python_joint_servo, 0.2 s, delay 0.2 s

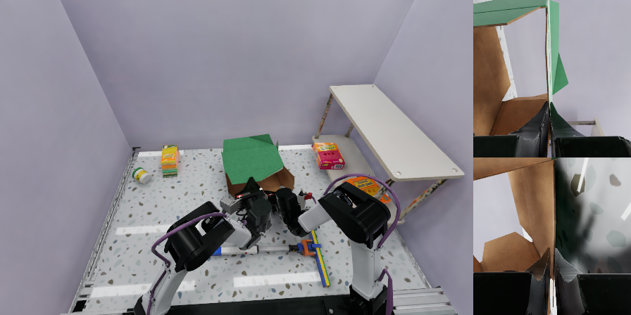R joints 31 118 42 47 22 101, 432 -91 26, 89 8 -44, -44 -5 -90, 3. L joints -55 126 62 66 -71 -88, 412 -14 149, 96 29 0, 0 -1 100, 3. Camera -89 68 812, 68 -4 -73, -6 -100 0
right.servo_j([0.540, 2.052, 0.737, 0.826, 0.392, 1.762])
right.gripper.move(0.003)
left.servo_j([-0.953, 2.203, 1.086, 1.148, -1.244, -1.531])
left.gripper.move(0.003)

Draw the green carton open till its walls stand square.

right.servo_j([0.540, 2.052, 0.737, 0.826, 0.393, 1.762])
right.gripper.move(0.000)
left.servo_j([-0.966, 2.230, 1.137, 1.126, -1.262, -1.535])
left.gripper.move(0.000)
